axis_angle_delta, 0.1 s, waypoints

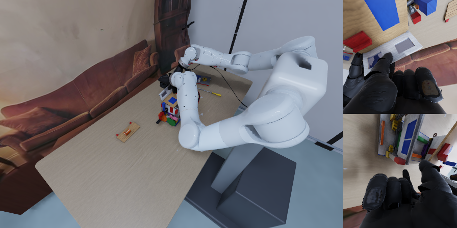R 554 -130 146, -44 73 -52, -73 4 68, 43, tips 1 -124 192, 2 -174 196, -6 -136 119, 4 -135 105, 26 -135 103. L 562 -41 199, 4 -51 -86, 100 4 2, 0, tips 29 146 182, 23 160 180, -2 143 106, 14 142 90, 40 133 86. Camera 75 610 843, 39 -54 -75, -81 -59 0

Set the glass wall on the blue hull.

right position: 0.2 -2.5 0.5; rotation: -0.67 -0.21 -0.71 0.2; gripper: 4.5; thumb: 0.0 0.0 0.0; index: 0.0 0.0 0.0
left position: 0.0 0.1 -0.2; rotation: 0.10 0.91 -0.40 0.3; thumb: 0.0 0.0 0.0; little: 0.0 0.0 0.0
